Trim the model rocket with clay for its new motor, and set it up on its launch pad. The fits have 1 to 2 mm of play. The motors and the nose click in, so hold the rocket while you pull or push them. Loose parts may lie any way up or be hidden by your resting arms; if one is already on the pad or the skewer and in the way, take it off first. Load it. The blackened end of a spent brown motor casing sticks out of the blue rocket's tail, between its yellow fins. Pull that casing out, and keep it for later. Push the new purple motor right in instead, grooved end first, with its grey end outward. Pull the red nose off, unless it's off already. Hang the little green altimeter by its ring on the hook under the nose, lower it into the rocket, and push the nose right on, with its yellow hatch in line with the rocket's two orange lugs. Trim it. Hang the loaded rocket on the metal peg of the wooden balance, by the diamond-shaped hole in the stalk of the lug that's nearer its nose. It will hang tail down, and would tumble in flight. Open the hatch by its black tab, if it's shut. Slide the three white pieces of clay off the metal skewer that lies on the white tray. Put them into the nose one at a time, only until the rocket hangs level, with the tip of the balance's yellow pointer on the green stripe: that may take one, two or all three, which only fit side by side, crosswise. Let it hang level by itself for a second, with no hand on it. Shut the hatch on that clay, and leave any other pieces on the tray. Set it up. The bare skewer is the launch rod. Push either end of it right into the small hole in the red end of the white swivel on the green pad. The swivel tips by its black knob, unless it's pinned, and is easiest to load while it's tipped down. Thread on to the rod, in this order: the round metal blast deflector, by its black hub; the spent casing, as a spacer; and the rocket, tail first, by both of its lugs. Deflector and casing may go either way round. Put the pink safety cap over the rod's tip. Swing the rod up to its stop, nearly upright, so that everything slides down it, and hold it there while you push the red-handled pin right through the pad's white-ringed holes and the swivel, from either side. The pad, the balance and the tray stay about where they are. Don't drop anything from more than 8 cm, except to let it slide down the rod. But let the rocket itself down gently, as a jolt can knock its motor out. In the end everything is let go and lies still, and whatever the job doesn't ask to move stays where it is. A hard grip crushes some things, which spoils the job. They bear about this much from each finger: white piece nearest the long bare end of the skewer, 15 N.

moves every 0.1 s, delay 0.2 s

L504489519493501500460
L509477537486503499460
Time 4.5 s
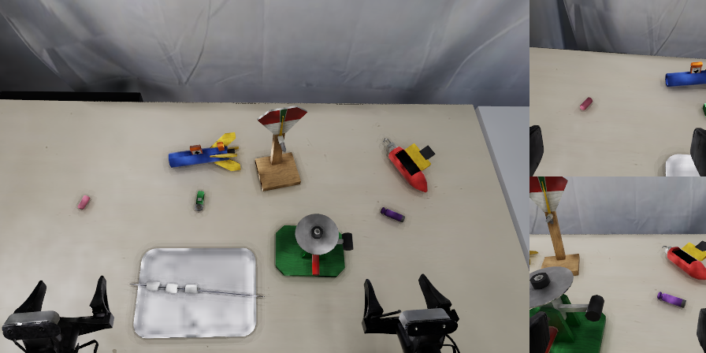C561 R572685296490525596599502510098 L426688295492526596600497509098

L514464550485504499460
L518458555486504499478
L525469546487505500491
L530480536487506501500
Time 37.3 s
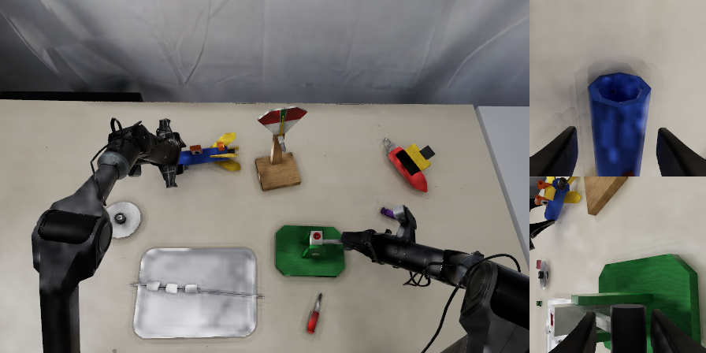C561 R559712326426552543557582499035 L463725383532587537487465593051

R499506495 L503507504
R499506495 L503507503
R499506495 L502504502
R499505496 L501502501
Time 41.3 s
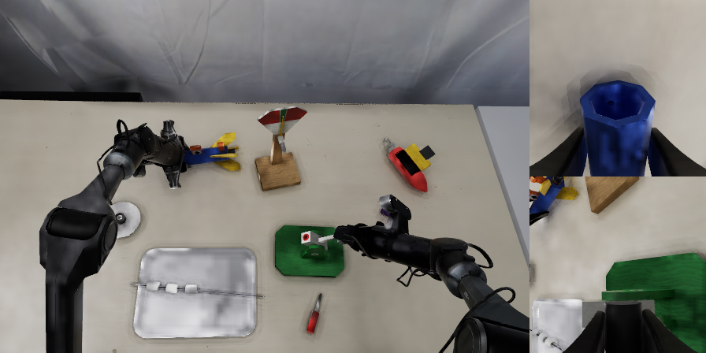C561 R552702325438565543572570498023 L465728385532587538487465593039

R488494500499499496490
R490496500500500496490
R492497501500500496490
R492498500500500496490
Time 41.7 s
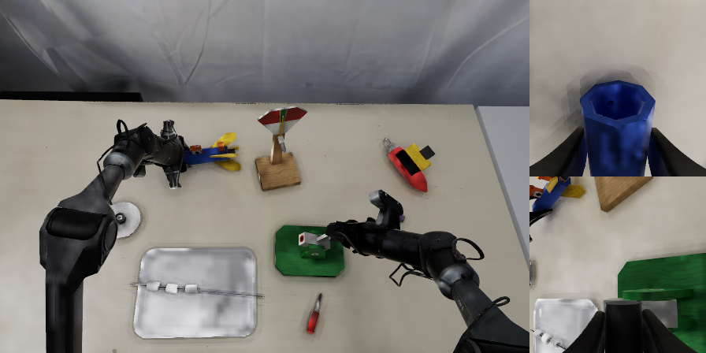C561 R548699325440568542574567498023 L465728385532587538487465593039

R496499500499500496490
hold
hold
hold
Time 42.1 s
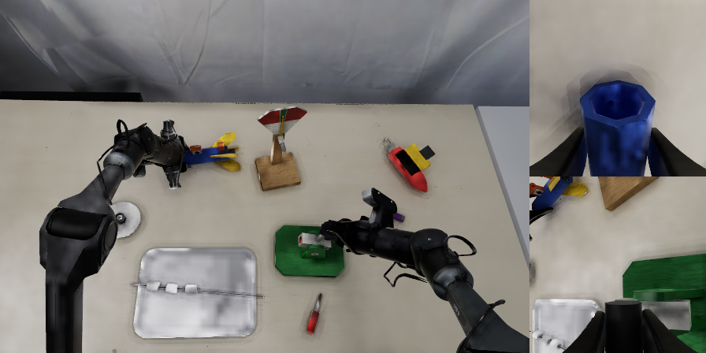C561 R545698325441569542576565497023 L465728385532587538487465593039

R501500500500500499514
R501500500500500499513
R500500500500500500510
hold
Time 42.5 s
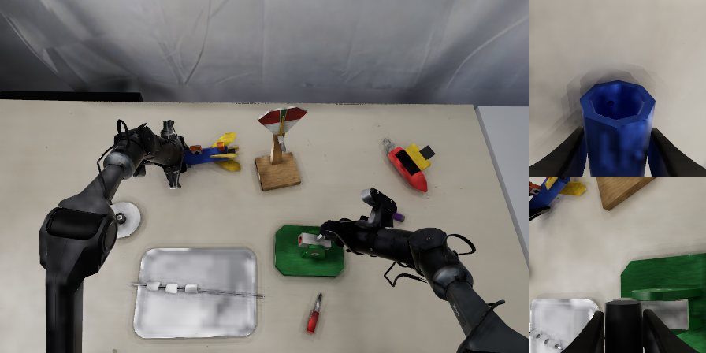C561 R546699324442570541576564497034 L465728385532587538487465593039

R501499502
hold
hold
hold
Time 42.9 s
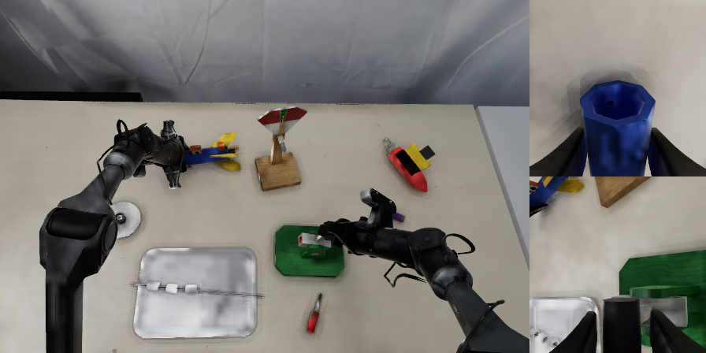C561 R545699324442571541577564497034 L465728385532587538487465593039

hold
hold
hold
R508491493 L500486499
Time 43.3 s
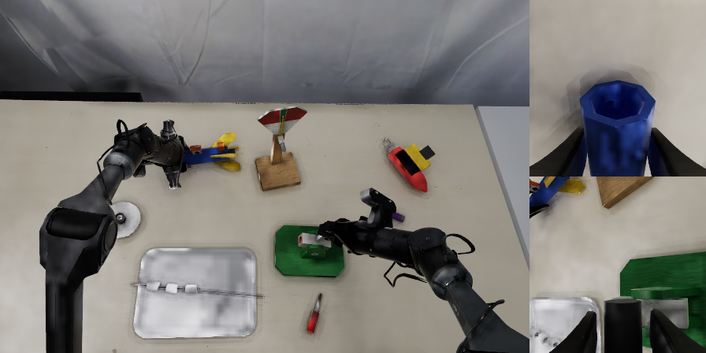C561 R545699325442570542576564498034 L465728385532587538487465593039

R516482487500499499500 L500472499
R514479475503494498493 L503462494504502502490
R508481467505489496493 L505455490509504503490
R500486467508484494495 L509457483515506505490
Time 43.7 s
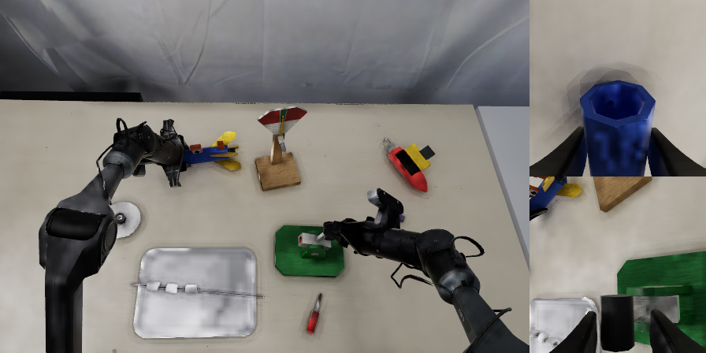C561 R550695322443570542577564498032 L465724385532587538487465593039

R496491468509480492500 L511463479519507507490
R494490480510479491500 L512466478521508509490
R494487492510479490500 L513465478522509509490
R494483502511479490500 L513463479523509509490
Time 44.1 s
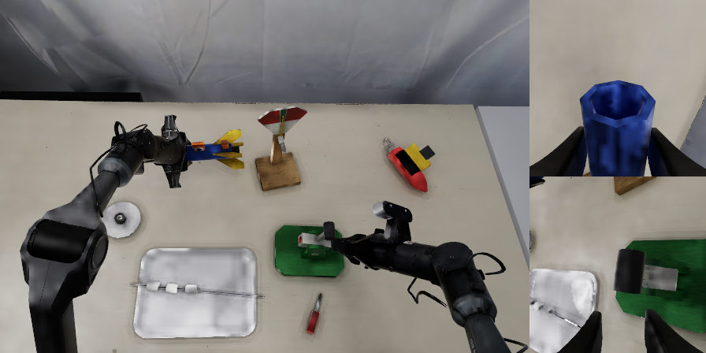C561 R550691313440570539580557519027 L469712378530582549495450586039

R494480508512478490500 L512462479524509509490
R493481510511478490500 L512462478524509509490
R492482510511478490500 L512463478524509509490
R492483509511479490500 L512463478524509509490
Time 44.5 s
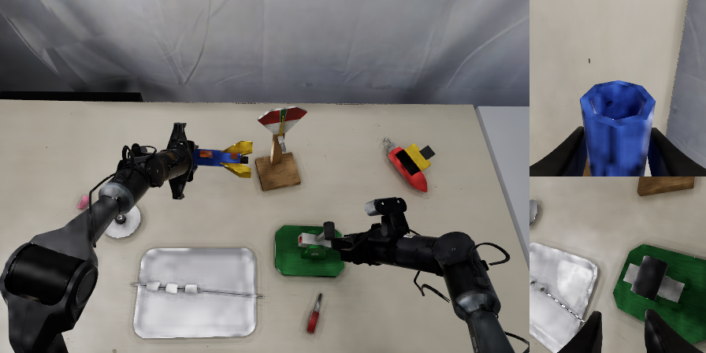C561 R548686316440572535578545543027 L474701370528571565508431572039

R493483509511479490500 L512463478524509509490
R492483510510479490500 L513462477524508508490
R492484510510479490500 L513462477524508509490
R488486514511479490500 L512462477523507509490
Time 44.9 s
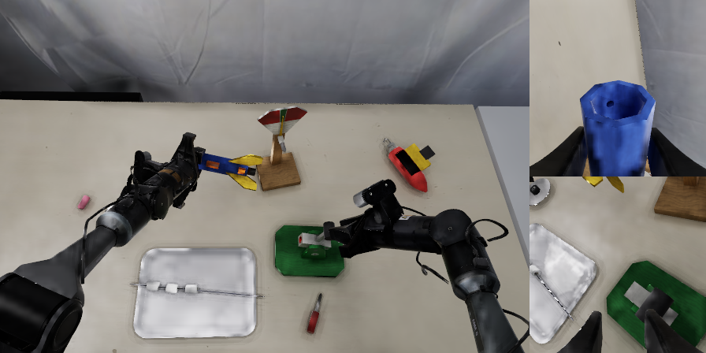C561 R546680320440574531570530565027 L479691362531556577524417551039

R485488518511479490500 L511462477523507508490
R479491525511479490500 L506472485517505506490
R475493528510480491500 L502483493510502503490
R481496521507486493500 L499491498505501502490
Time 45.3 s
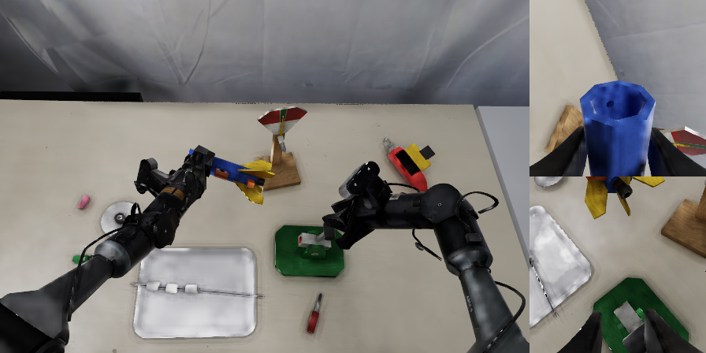C561 R541676327441576527556514582027 L484681355533541585534411530039

R478498521507488494500 L499494499503501502490
R474500523508488494500 L498495498
R471501526508488495500 L498494498
R479500520507492496500 L499495499
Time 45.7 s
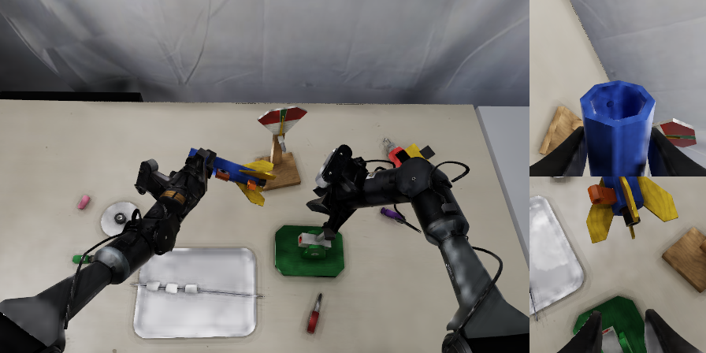C561 R533677333442578522542505591027 L484680355533540586535411528039

R482500517506494497500 L499497500
R483499514506495497500
R483499514506495497500
R484499512506495497500
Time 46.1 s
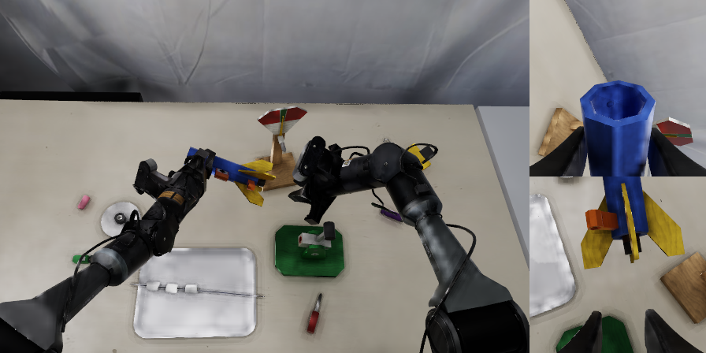C561 R526678339442579521533499594027 L483679355533538586536410526039

R487498511505496498500
R490498509505497498500
R491497508504497499500
R492497508504498499500
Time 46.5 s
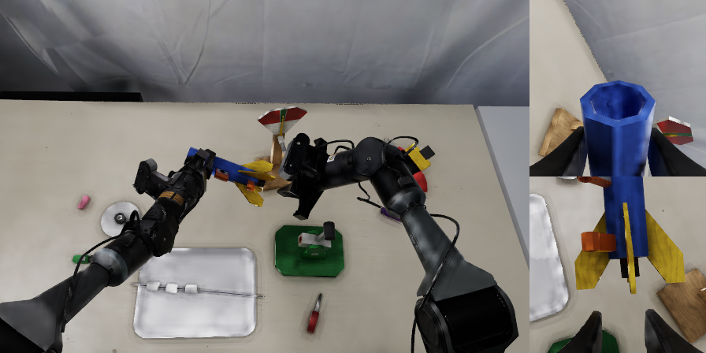C561 R520679341443579521528495596027 L483679355533538586536410526039

R492497508504498499500
R492497508504498499500
R494496507504498499500
R497496505503499499500
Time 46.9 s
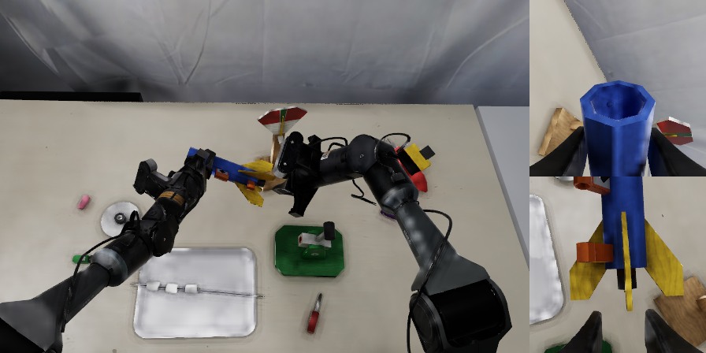C561 R518680343442579521526494596027 L483679355533538586536410526039

R499495504
R499495503
R500495503
R499496503
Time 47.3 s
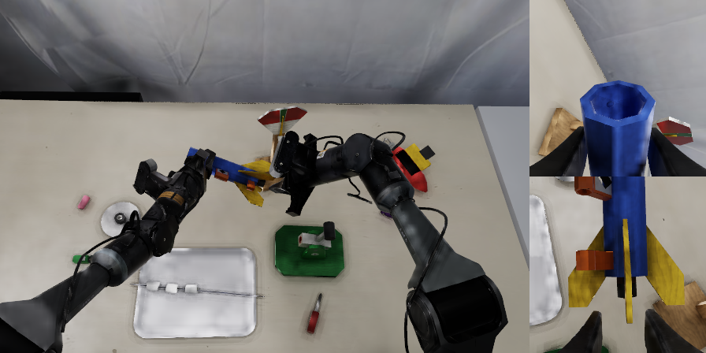C561 R517680343442579520524493597027 L483679355533538586536410526039

R499496503
R500497502
hold
hold
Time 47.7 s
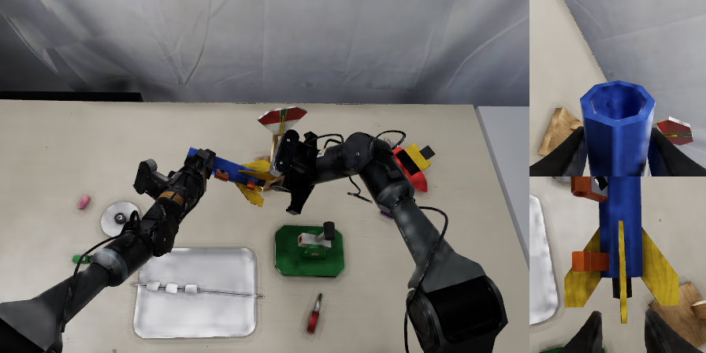C561 R517679344443579522524491597027 L483679355533538586536410526039

hold
R495507502
R490513504499499500500
R491513504
R491514503
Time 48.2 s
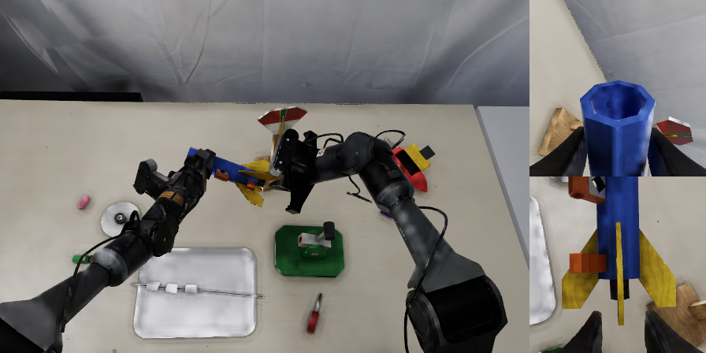C561 R516680345443579522524490596027 L483679355533538586536410526039

R491511503
R491510503500499502500
R493508502
R494507501
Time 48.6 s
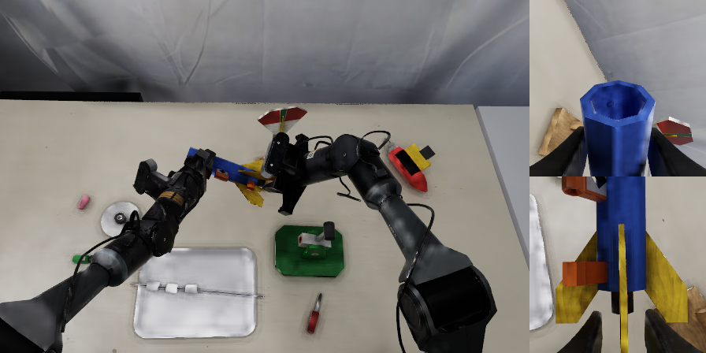C561 R513685346443580521523491597027 L483679355533538586536410526039

R494509501
R494510500
R494511500
R495509500
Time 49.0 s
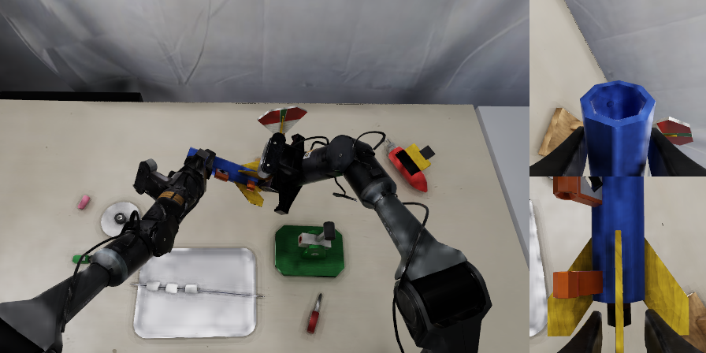C561 R512686347442579522523491597027 L483679355533538586536410526039

R496507499
R498506498
R499505498
R499505498
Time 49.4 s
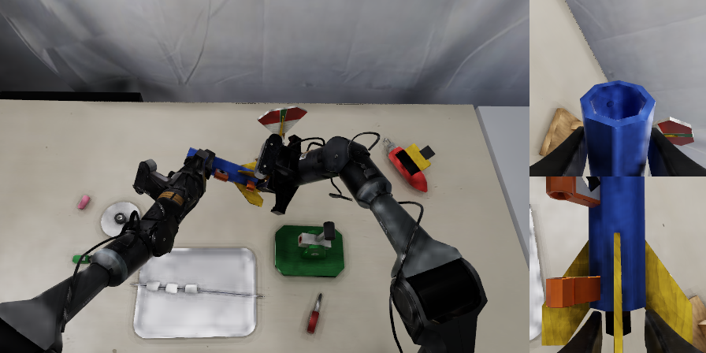C561 R511687347442579522523490597027 L483679355533538586536410526039

R499504498498500500473
R499505498498500500473
R499504498499500500485
R499503498499500500485
R500503498499500500485
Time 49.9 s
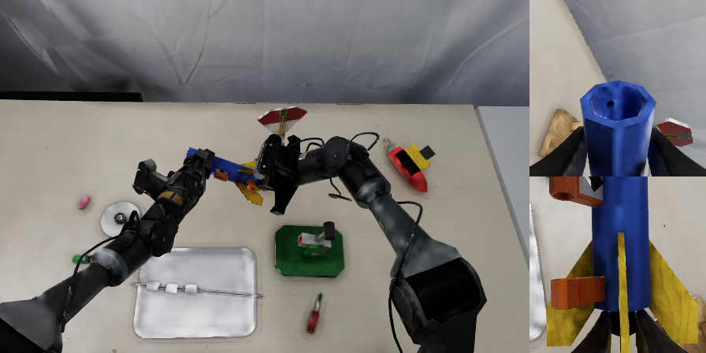C561 R510688347442579521523491597015 L483679355533538586536410526039

R501503499
R501503499
R500502499
R500502499
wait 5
